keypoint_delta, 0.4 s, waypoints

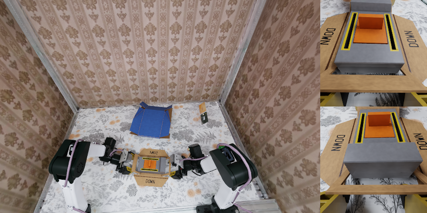R 51 873 322, -87 49 5, 8 3 100, 61. L -164 877 342, 88 47 -10, -8 -5 -100, 60. Camera 896, -1 74 67, 100 1 0

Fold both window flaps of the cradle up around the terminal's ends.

R491490504497497512499494503 L508483503500504501500497511
